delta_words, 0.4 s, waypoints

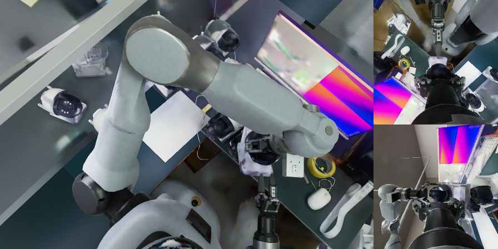R 245 795 63, 7 -10 99, 0 100 10, 102. L 246 810 134, 0 100 3, -100 0 6, 100. Camera 1182, 0 96 26, 100 0 0

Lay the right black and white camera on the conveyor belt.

R right 39 down 31 near 78 tipnear 2 L left 40 up 15 away 41 ccw 4 close 41
